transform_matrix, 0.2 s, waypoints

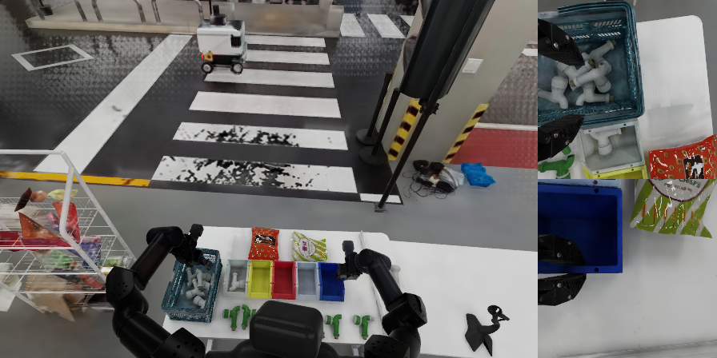R 496 -325 67, 18 0 -98, -2 -100 0, 10. L 474 371 191, 12 -10 -99, -17 -98 8, 75. Camera -100 46 1386, 70 1 -72, 3 -100 1
right matrix: 0.984 -0.019 0.177 0.496 -0.019 -1.000 -0.003 -0.325 0.177 0.000 -0.984 0.067; gripper: 0.010
left matrix: 0.978 -0.169 0.125 0.474 -0.157 -0.983 -0.097 0.371 0.139 0.076 -0.987 0.191; gripper: 0.075

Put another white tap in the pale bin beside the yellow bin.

right matrix: 0.984 -0.018 0.176 0.497 -0.018 -1.000 -0.003 -0.325 0.176 0.000 -0.984 0.067; gripper: 0.000
left matrix: 0.996 0.055 0.073 0.463 0.062 -0.993 -0.105 0.390 0.067 0.109 -0.992 0.165; gripper: 0.074
